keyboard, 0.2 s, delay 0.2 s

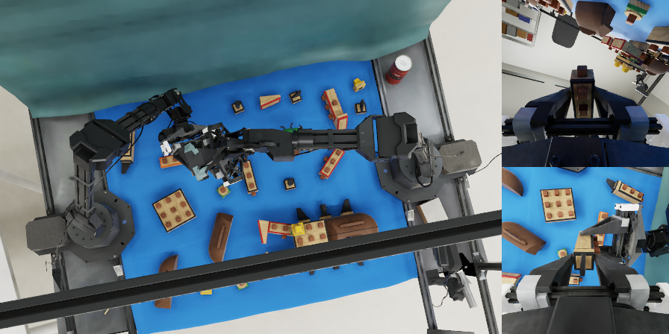R -108 1180 262, -47 88 -3, -36 -16 92, 30. L -146 1249 264, 38 12 -92, 82 40 39, 31. Camera 1399, 0 98 21, 100 0 0

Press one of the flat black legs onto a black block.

R> f1 z25 L> x31
